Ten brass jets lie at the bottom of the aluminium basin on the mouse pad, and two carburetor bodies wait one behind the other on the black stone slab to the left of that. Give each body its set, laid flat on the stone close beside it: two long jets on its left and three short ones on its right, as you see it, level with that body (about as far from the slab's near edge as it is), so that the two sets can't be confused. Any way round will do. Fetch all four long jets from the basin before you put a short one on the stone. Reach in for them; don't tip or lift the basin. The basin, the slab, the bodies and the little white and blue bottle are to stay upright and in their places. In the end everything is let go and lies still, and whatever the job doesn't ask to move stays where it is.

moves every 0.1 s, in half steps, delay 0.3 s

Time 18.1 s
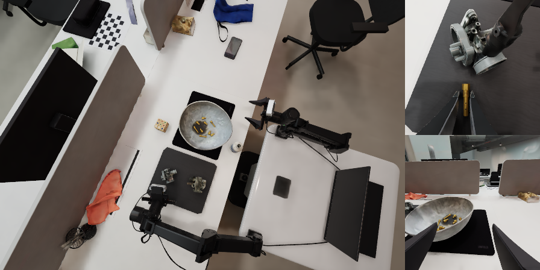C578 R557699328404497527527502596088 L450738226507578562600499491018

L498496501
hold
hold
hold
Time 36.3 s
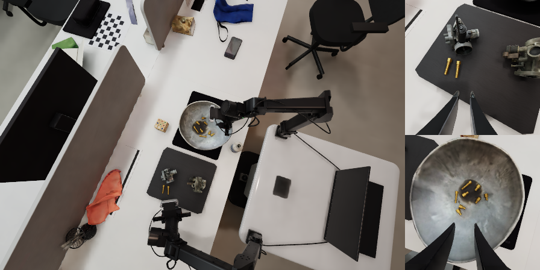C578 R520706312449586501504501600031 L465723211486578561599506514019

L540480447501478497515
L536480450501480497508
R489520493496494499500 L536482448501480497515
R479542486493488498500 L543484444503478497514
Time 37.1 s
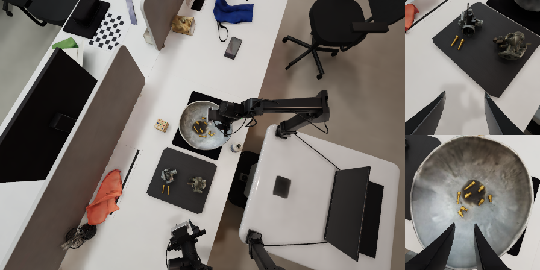C578 R518710310450587496500504600031 L481711189468576557590505543059

R472550484488480495500 L537488459503488495500
R474542485491484497500 L532494469503492495500
R477538487493488498500 L525496475501494497500
R482530491493490498500 L520498479
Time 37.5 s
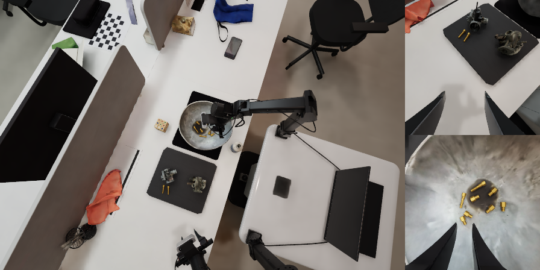C578 R513721307456588484488512599025 L488706179462575554584504554060

R485522492496492499500 L514500485501498497500
R488520495496496499500 L513502487
R490518495 L510500491
R490518495 L510500491
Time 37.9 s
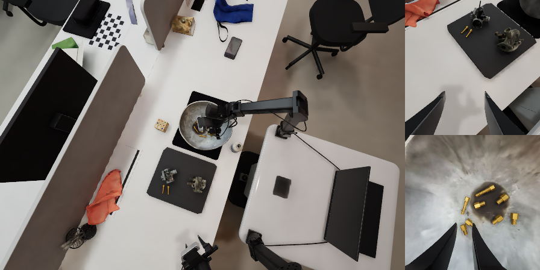C578 R509727305459588477482517597025 L491704175459575553581503558060

R492516494 L508498491500500500500
R492516494498498501500 L510498491
R492516494 L508500491
R497514497 L504502494
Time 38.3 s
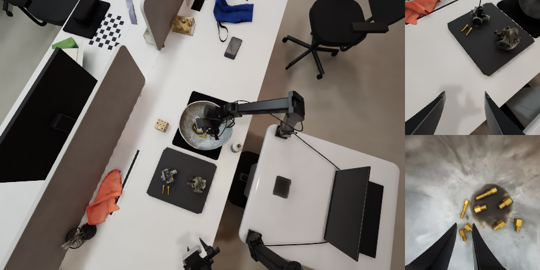C578 R508729304459588475480518596025 L493703172460575553581502559060

R499508496 L502504499
R499506498 L500504500
R501506497 L500504500
R501506497 L500504500
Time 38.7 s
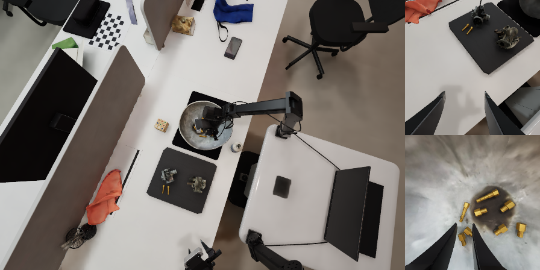C578 R506731304459588475479518596025 L495703171459575552580502560060

R501506497 L500504500
R501506497 L500504500
R502504499
hold
hold
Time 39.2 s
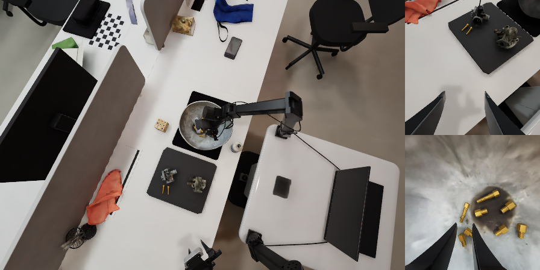C578 R506732304459588475479518596025 L495703171459575553581502559060

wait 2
R496516493
R492528488
R491530486
R491522490
R490518495
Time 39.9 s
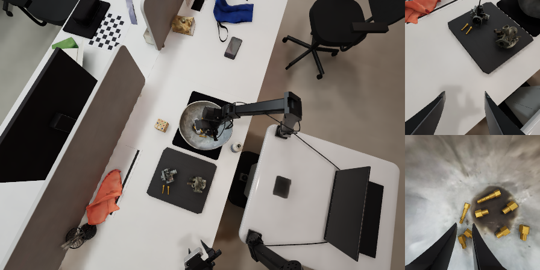C578 R506734303459588474479519596025 L495703171460575553581502559060

R491514499
R494514500
R492512501
R494512500
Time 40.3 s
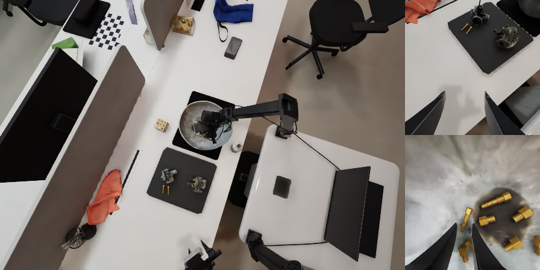C578 R505738300460587473479519596025 L495703171460575553581502559060

R494510500
R494508500
R498510501
R501510502
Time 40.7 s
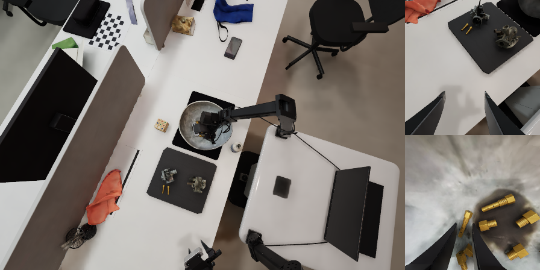C578 R504740300459587473479519596025 L495703171460575553581502559060

R503510501
R503510503
R503508503
R505510503
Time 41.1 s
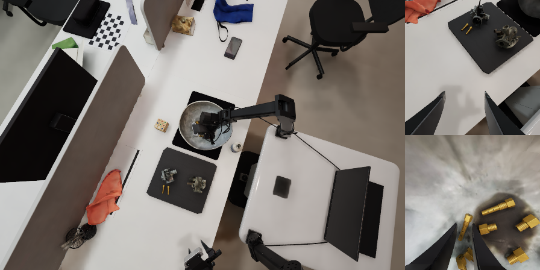C578 R502740300458587473478519596025 L495703171460575553581502559060

R505508503
R505508503
R504508501
R504508501503500497481
R504508501503500497481
R508508498499500496490
R508506498
R508506498
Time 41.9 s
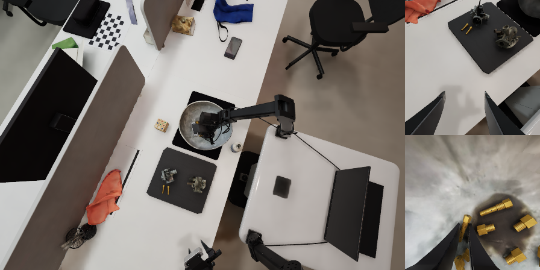C578 R502741300458587475479517596012 L495703171460575553581502559060

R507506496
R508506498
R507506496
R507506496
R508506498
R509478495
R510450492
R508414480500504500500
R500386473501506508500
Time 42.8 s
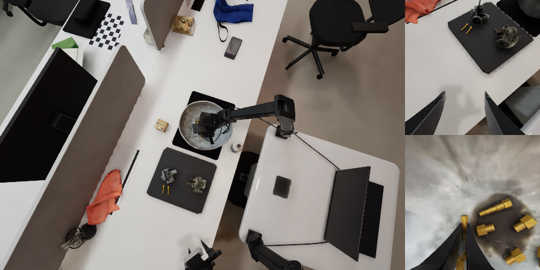C578 R502741300458587475479517596008 L495703171460575553581502559060

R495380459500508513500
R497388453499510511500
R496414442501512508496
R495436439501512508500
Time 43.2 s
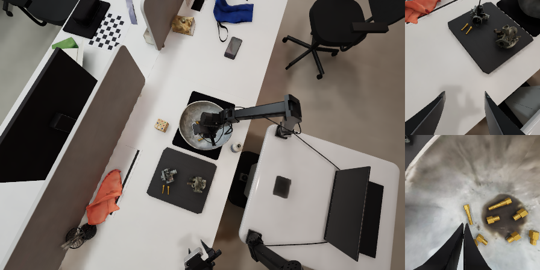C578 R504727296458587476481518597003 L495703171460575553581502559060

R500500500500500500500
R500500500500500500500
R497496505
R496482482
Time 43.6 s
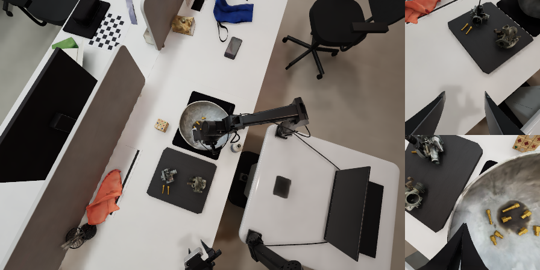C578 R503715285454586477484517597000 L495703171460575553581502559060

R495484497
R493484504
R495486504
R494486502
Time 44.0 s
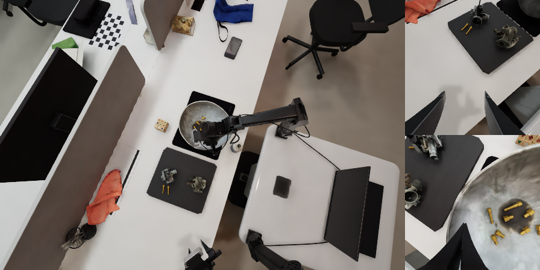C578 R504717285456587478484517597000 L495703171460575553581502559060

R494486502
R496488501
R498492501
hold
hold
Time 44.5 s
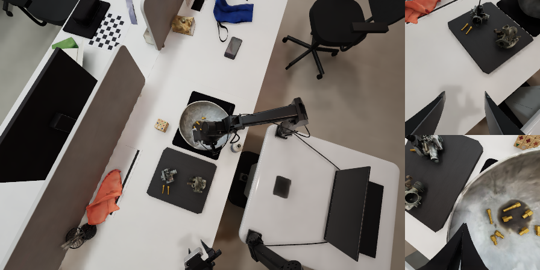C578 R504716285455587478484517597000 L495703171460575553581502559060

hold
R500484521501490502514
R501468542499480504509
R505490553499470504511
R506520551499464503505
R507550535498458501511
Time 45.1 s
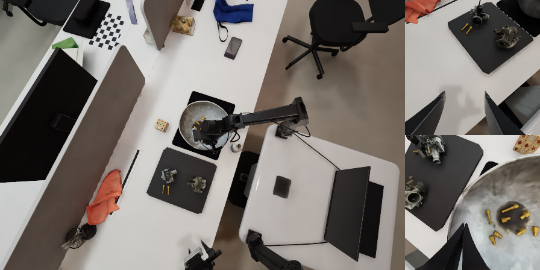C578 R503713287454586476481517597005 L495703171460575553581502559060

R506562523498460501509
R505546509498470501505
R501538502499478503500
R498536501499482503500
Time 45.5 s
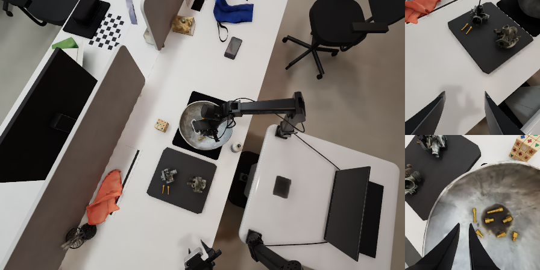C578 R503716298457584467463517591018 L495703171460575553581502559060

R499542504498484501500
R501534504497486499500
R502524499497488499500
R501522497497492499500
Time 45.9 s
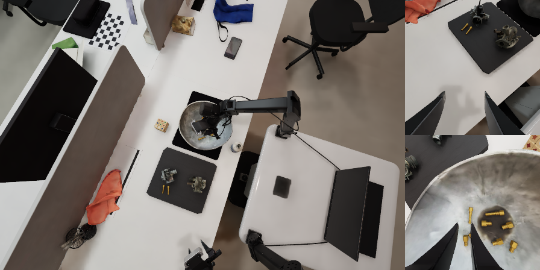C578 R502722299460583462451516586020 L495703171460575553581502559060

R501520496
R501522497
R501524497
R501524497
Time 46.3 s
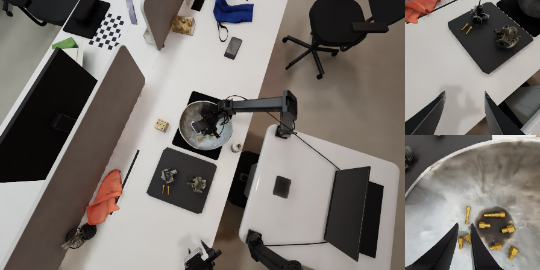C578 R502726300462583460447516583020 L495703171460575553581502559060

R503520497
R503514497
R503510497
R504508494
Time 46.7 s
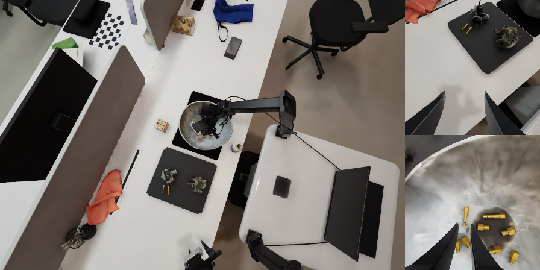C578 R501728301462583460447516583020 L495703171460575553581502559060

R504508494
R504508494
R503506497
R503504497
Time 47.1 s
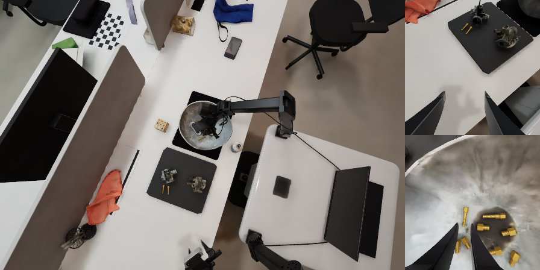C578 R501729301462583460447516583020 L495703171460575553581502559060

hold
hold
hold
hold
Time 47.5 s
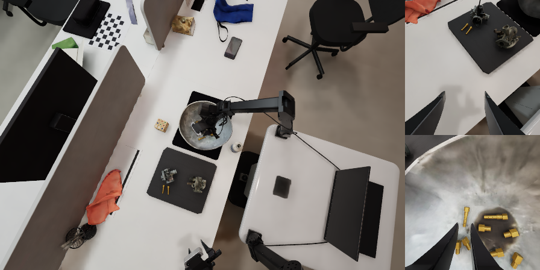C578 R502730300463583459446517583020 L495703171460575553581502559060

R499512496
R500524494
R497530490
R495528491
R494516496
R492514496
R490514495
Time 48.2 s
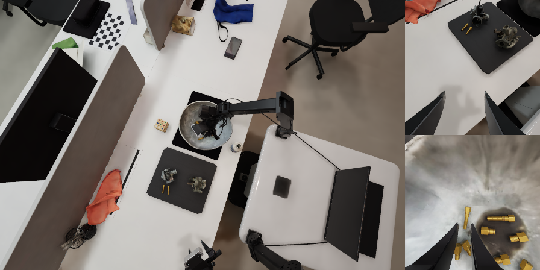C578 R502734299464583458446518582020 L495703171460575553581502559060

R490516495
R491514497
R491512499
R491510499
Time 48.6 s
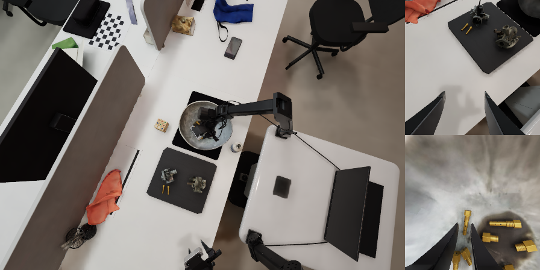C578 R501737297463583458446518582020 L495703171460575553581502559060

R493510498
R494508500
R494508502
R495506504502502499485
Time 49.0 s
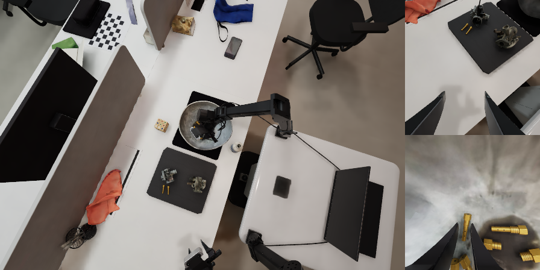C578 R500739296464583457445518582020 L495703171460575553581502559060

R497504503502502499485
R497504503502502499492
R499502503
R499502503
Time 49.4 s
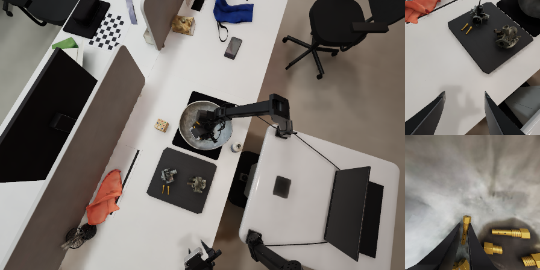C578 R500740296463583457445518582011 L495703171460575553581502559060

R499502503
R499502503
R499502503
hold
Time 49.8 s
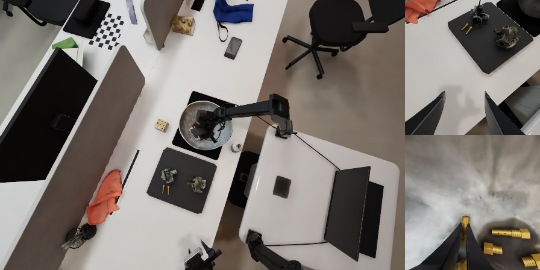C578 R500740296463583457446518582009 L495703171460575553581502559060

hold
R502474499
R504444499500502500500
R505406482497508503500
R502380468496512508500
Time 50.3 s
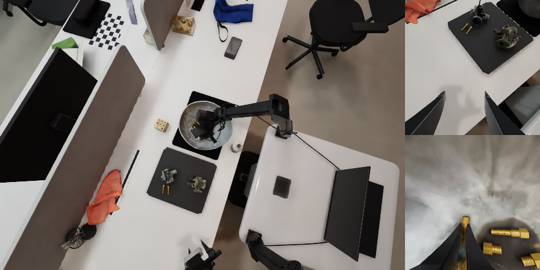C578 R500740296463583459446517583009 L495703171460575553581502559060

R502378449494518508500
R502386441494522508500
R501420432494522508491
R498446429496520508491
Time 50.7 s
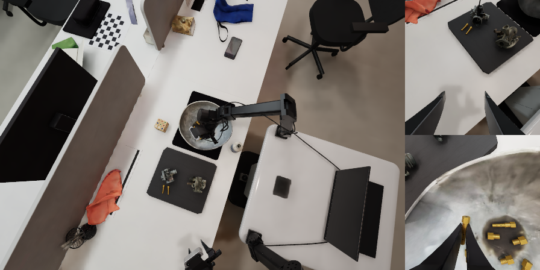C578 R500725293459583461451516585009 L495703171460575553581502559060

R495464428496520508491
R496474455496514506491
R491476454494514508491
R492482444497516509491
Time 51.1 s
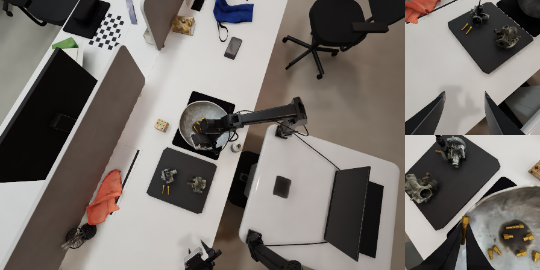C578 R500713279452581466461515591009 L495703171460575553581502559060

R492482423497518511491
R495486445496512508491
R491488452496516508491
R488488445497520509491
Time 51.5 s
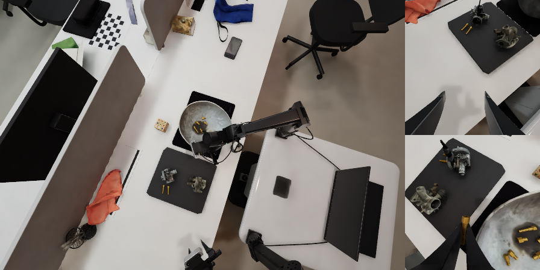C578 R500711269447579470468514594009 L495703171460575553581502559060

R488484424497520511491
R491484446495512510491
R489486453497516509491
R488486443497518509491
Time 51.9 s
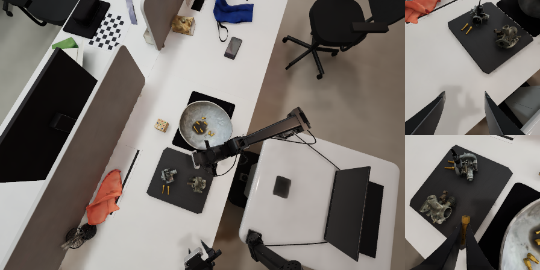C578 R499711257442577476477513596008 L495703171460575553581502559060

R490488423499520511491
R495486447498514507491
R494488456498516507491
R492488448498518507491
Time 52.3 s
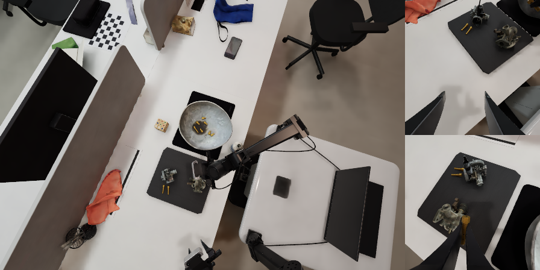C578 R498710246436575481485512598008 L495703171460575553581502559060

R492492431501520508491
R498492450500512506491
R497502459500514506491
R491508452500518506491
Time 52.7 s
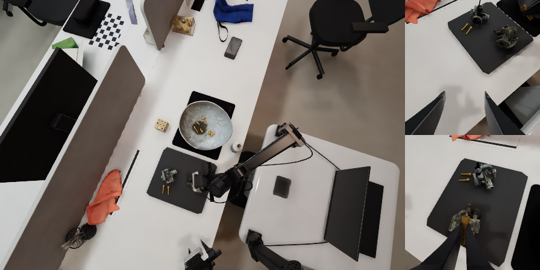C578 R497710234432572487494512599008 L495703171460575553581502559060

R491516440501520508491
R500534441502516506491
R495546458500516506491
R490554470500518506491
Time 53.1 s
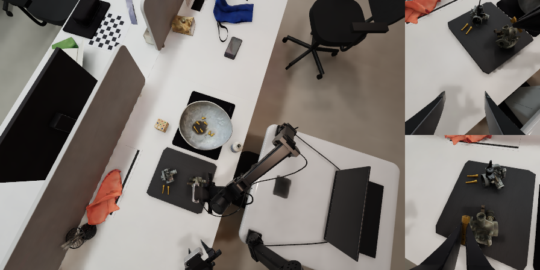C578 R496711225429570493501511599008 L495703171460575553581502559060

R492528482500512506491
R489520485500510506491
R483518487498510507491
R482528491500508506491
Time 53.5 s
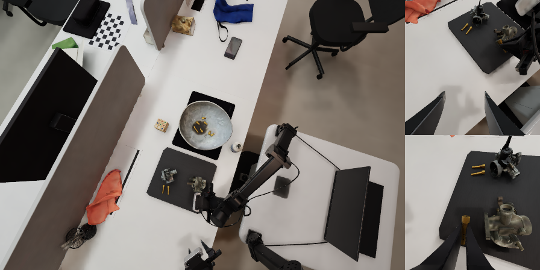C578 R496724214428569501510509599008 L495703171460575553581502559060

R489526491501506504491
R489506491497506505491
R488500495497504505491
R487502500
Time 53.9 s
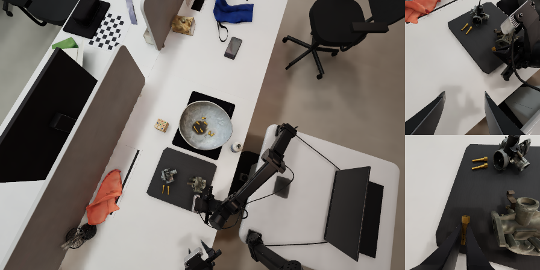C578 R494731212427568505514509599008 L495703171460575553581502559060

R485502501
R484500501
R484498501
R485498501
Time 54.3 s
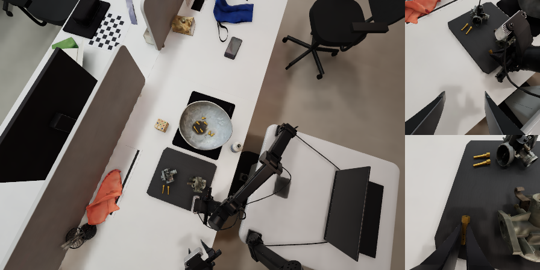C578 R493734210426567505515509598008 L495703171460575553581502559060

R485496501
R486492502
R490490503501502504514
R492488502501502504509
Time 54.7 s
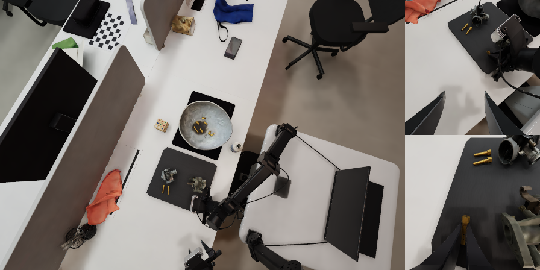C578 R492736210426567505516509598008 L495703171460575553581502559060

R495490504501502502507
R497490503
R497490503
R497490503
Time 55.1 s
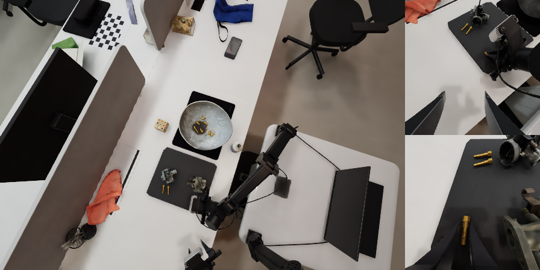C578 R491736210426567506516509598017 L495703171460575553581502559060

R497492503
R497492503
R498492501
R500494500
hold
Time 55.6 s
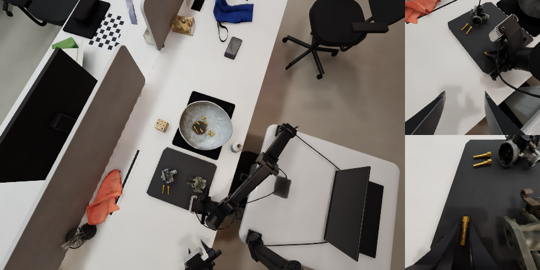C578 R490736210426567506516509598017 L495703171460575553581502559060

hold
hold
hold
hold
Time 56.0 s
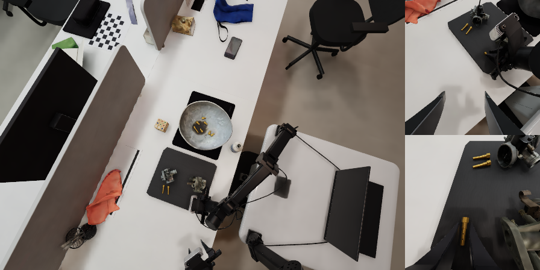C578 R490736211426566506517509598017 L495703171460575553581502559060

hold
R506478498499500503500
R515454499497500505500
R518416503494500508500
R518394503490500509500
R511394528493502504500
R510406551497506497500
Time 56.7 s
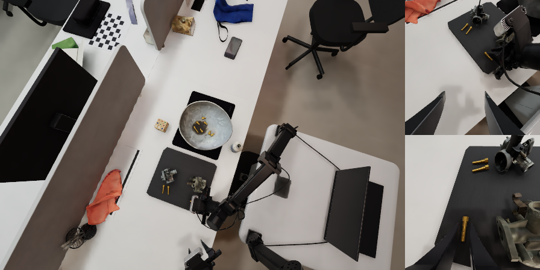C578 R492730211424565506516510598017 L495703171460575553581502559060

R508452571501506489500
R506486578504506486500
R506504576503504484500
R507508573501502485508
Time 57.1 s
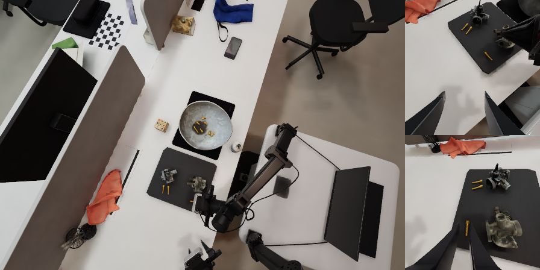C578 R494710217422563505518515597017 L495703171460575553581502559060

R505506574501502485508
R503506573499504485506
R503508543499502490500
R506510544499500490505
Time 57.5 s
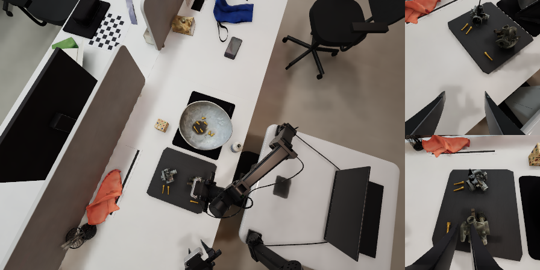C578 R495708232428569509524512596022 L495703171460575553581502559060

R507510554499500490505
R504506570497504490500
R498504547496504495500
R502506544496502493500
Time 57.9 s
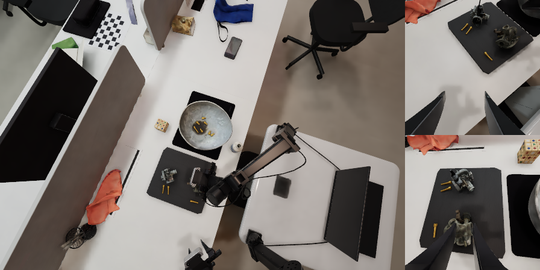C578 R495708242432572511527510596027 L495703171460575553581502559060

R505508549495500491500
R503506568497504490500
R498506547498502494500
R502508544496500493500
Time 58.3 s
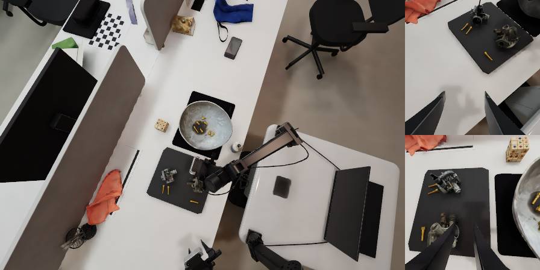C578 R496709254436575512531511595030 L495703171460575553581502559060

R505510549495500491500
R504506570495504491500
R500506546496502495500
R503508541496500495500
